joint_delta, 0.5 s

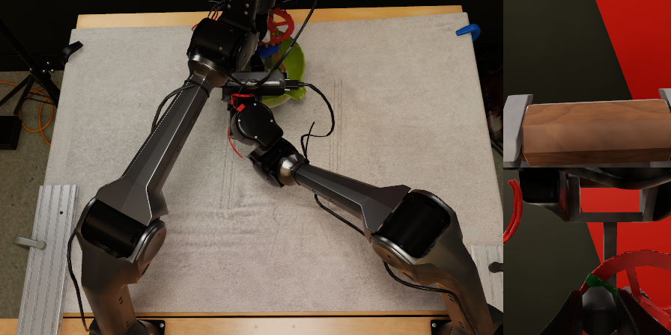R joints 49 124 -84 -58 48 -16, 486 78 262, 97 -3 25, -4 -100 1, 18. L joints -27 113 -113 32 -24 -12, 569 59 325, 92 -2 -40, -2 -100 0, 74. Camera -33 17 968, 37 6 -93, 0 -100 -7

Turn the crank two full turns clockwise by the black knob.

R461422598495463525482 L499500500501500499459
